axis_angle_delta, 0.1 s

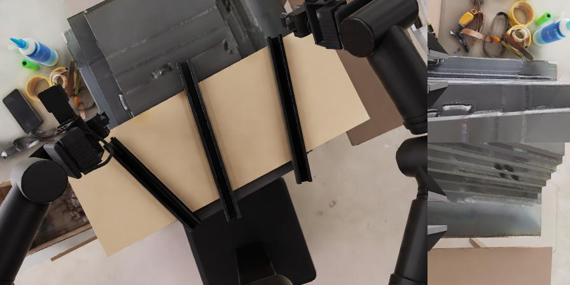R 645 -321 62, 47 7 -88, 15 -99 0, 29. L 558 250 62, 38 5 -92, 15 -99 0, 28. Camera 401 -39 910, 0 2 -100, -33 -94 -2

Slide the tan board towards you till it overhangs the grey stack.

right position: -0.1 0.0 -1.3; rotation: 0.70 0.71 0.06 0.2; gripper: 0.0
left position: -0.1 0.1 -1.5; gripper: 0.0
